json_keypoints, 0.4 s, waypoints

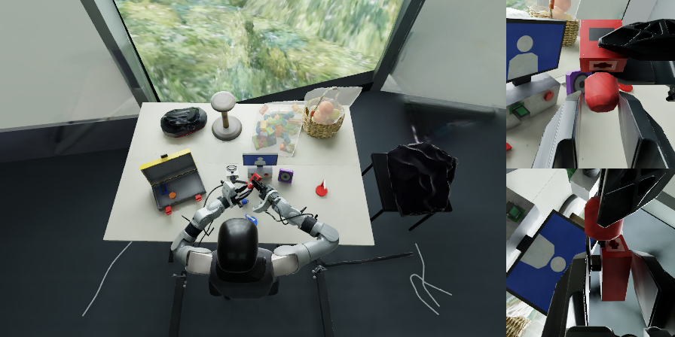R 333 -44 186, 74 61 -29, -10 52 85, 28. L 316 -15 169, 59 -81 -6, -77 -58 28, 23. Camera -144 -41 1193, 47 1 -88, 1 -100 0
{"right": {"points": [244.6, -117.0, 220.0, 335.9, -56.5, 165.3, 331.1, -31.5, 206.1]}, "left": {"points": [245.2, 81.5, 175.5, 299.0, -27.9, 175.0, 332.3, -3.0, 162.9]}}

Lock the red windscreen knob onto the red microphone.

{"right": {"points": [245.7, -117.5, 219.7, 334.5, -48.8, 176.1, 332.4, -38.3, 193.0]}, "left": {"points": [240.7, 86.1, 174.2, 303.7, -16.5, 172.0, 319.1, -4.9, 166.5]}}
